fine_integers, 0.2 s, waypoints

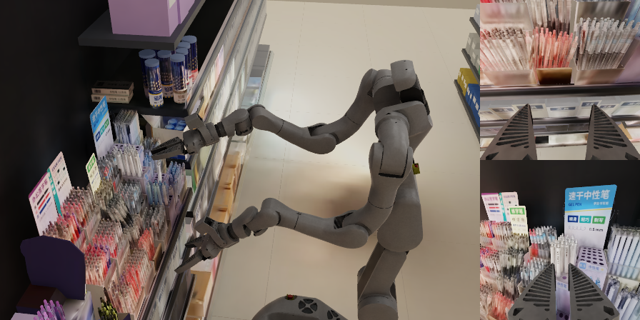R 667 12 317, 89 36 -29, 37 -93 0, 27. L 524 224 24, 76 -1 -65, -2 -100 -1, 119. Base. Camera 89 1535 1385, 14 -81 -56, -99 -17 0
66675,1200,31651,-23129,-4507,-17151,2694,52449,22389,2401,28529,-321,13107,11860,0,0,0

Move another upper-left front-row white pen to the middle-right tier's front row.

67536,2069,33526,-23048,-4486,-17237,2960,52446,22392,2407,28533,-320,13101,11857,-7,-13,2
